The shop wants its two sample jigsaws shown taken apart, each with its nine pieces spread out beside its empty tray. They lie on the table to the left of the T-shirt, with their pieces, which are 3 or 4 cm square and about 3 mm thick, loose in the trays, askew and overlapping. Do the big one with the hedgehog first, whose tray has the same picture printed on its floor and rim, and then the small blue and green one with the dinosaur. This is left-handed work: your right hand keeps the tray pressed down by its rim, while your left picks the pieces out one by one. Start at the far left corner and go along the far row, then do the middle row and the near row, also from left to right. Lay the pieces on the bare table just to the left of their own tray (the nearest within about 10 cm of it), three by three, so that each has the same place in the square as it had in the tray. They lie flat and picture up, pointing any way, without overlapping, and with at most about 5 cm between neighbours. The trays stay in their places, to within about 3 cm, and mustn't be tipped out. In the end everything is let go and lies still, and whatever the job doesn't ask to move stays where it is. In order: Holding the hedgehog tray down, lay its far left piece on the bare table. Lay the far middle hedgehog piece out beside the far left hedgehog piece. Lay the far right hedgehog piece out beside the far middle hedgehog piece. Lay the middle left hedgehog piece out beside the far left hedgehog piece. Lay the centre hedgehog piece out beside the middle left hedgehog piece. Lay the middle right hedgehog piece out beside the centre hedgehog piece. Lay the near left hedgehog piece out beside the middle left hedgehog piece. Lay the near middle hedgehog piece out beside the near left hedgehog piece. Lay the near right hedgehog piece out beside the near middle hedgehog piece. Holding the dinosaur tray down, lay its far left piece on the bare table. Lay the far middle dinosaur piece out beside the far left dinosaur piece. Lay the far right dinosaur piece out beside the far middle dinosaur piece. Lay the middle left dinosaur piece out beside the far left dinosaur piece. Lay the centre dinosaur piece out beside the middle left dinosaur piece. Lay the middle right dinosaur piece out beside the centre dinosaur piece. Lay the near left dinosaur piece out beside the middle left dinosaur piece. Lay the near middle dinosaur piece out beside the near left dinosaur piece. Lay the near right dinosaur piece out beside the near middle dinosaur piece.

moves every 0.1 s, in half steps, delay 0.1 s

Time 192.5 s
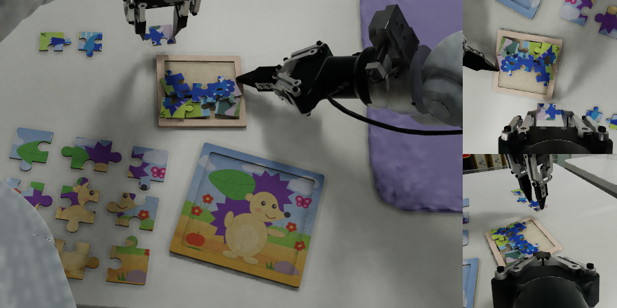C558 R525715403424557531538500592000e643646316 L499708415498598518403502477038e464601323

R504504500 L468518504
R504504500 L476520503500502502500
R504504500 L478520501
R504504500 L480518501
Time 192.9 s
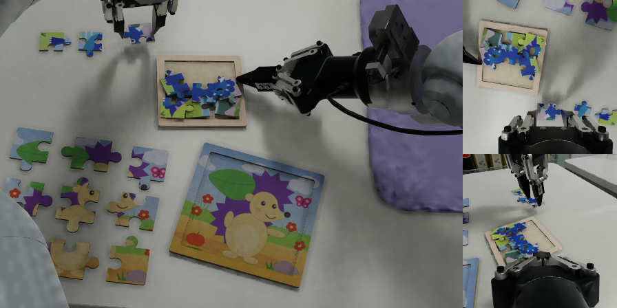C558 R525715403424557531538500592000e643646316 L493711416497598519402501478038e462603322

R504504500 L484516499
R504504500 L488518497
R504504500 L492520498
R504504500 L492520498e510500505
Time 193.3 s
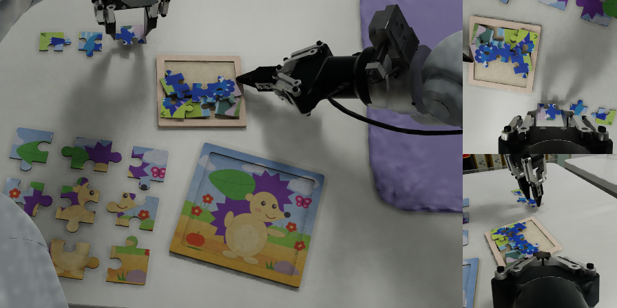C558 R525715403424557531538500592000e643646316 L491713417497598519402501478038e463604323

R504504500 L496516496e510494505
R504504500 L494508498500500504514
R504504500 L496502500502500502508
R504504500 L500502498500500502505
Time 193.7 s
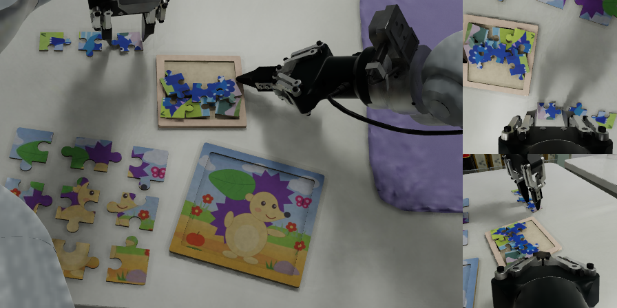C558 R525715403424557531538500592000e643646316 L490715417496598519402501478043e464604323

R504504500 L498502496
R504504500
R504504500
R504504500
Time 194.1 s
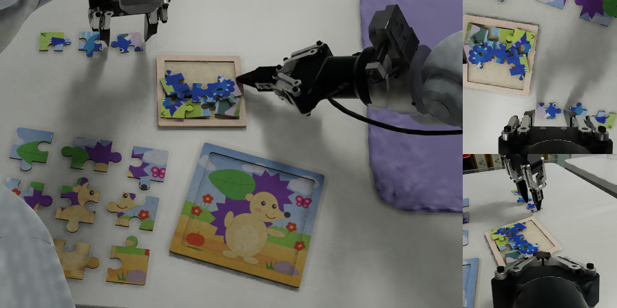C558 R525715403424557531538500592000e643646316 L490715417496598519402500478046e464603323

R504504500
R504504500
R504504500
R504504500 L502490500
R504504500 L504478498
R504504500 L517462487494494498494
R504504500 L527456473486488497494
R504504500 L544468468484488499494
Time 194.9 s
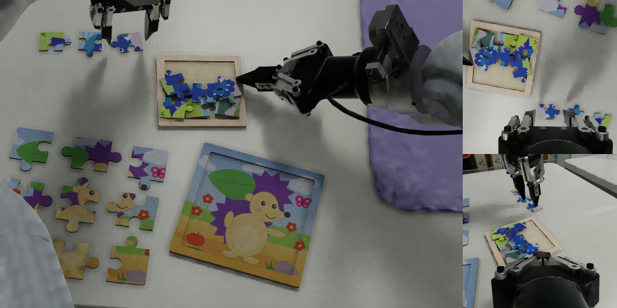C558 R525715403424557531538500592000e643646316 L491711414495599514403499474043e464601323

R504504500 L548486471486488499500
R504504500 L540498472490490499500
R504504500 L529500476492492500500
R504504500 L523500481492494500500
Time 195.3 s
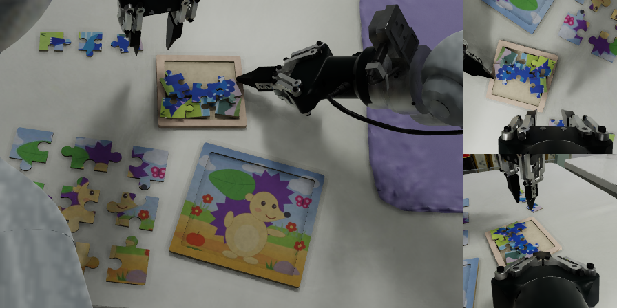C558 R525715403424557531538500592000e643646316 L499708407494600505406496467039e468600325

R504504500 L523502487494496500500
R504504500 L517508491
R504504500 L513510489496496500500e498518500
R504504500 L515510489e498520500
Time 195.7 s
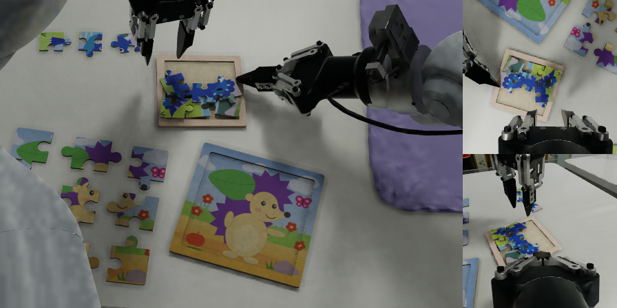C558 R525715403424557531538500592000e643646316 L502709405494600501407494464039e470600325

R504504500 L516508493496496498500
R504504500 L511508491
R504504500 L512508493498496498500
R504504500 L510506493
